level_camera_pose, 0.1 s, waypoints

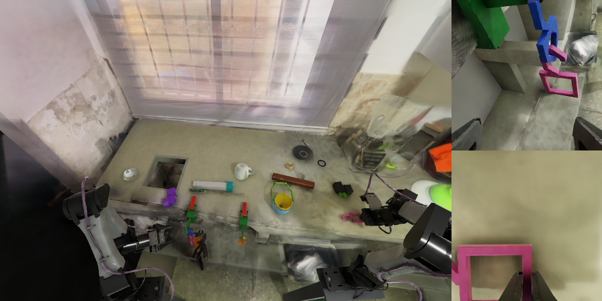R 600 849 324, -3 95 32, 100 2 2, 5. L -258 932 279, 86 38 35, 26 27 -93, 59. Camera 875, 0 77 64, 100 0 0
R650712331497595532600502502005 L435733320586538535526527407059

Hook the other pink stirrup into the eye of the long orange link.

R643704333499594534600500502000 L439722318586548517514510402059
